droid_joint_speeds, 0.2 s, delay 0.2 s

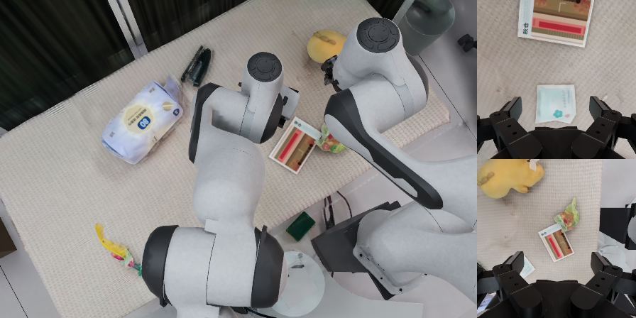R joints -1 -41 0 -154 0 113 44, 329 -256 309, 0 -1 -100, -100 0 0, 85. L joints -24 17 -16 -124 8 140 54, 435 -112 127, 0 0 -100, -58 82 0, 85. Camera 127 135 1431, 17 -11 -98, -51 -86 1

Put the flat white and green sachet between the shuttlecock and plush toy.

[0.00, 0.00, 0.00, 0.00, 0.00, 0.00, 0.00, 0.00, 0.00, 0.02, 0.00, 0.00, 0.01, 0.01, 0.00, 0.00]
